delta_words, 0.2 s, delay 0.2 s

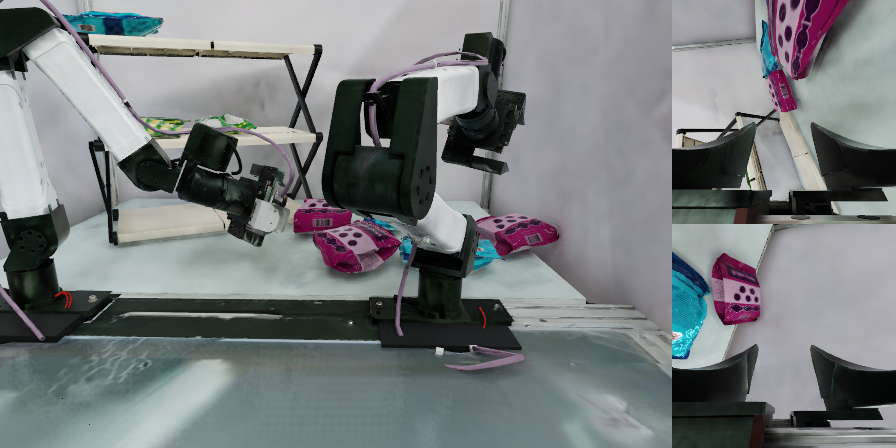R 304 84 799, 42 37 83, 31 -92 25, 84. L -117 208 822, 73 40 56, -31 92 -25, 84. Camera 324, 0 28 96, 100 0 0

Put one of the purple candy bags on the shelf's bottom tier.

R tipaway 0 L right 40 down 37 near 26 cw 13 tipright 2
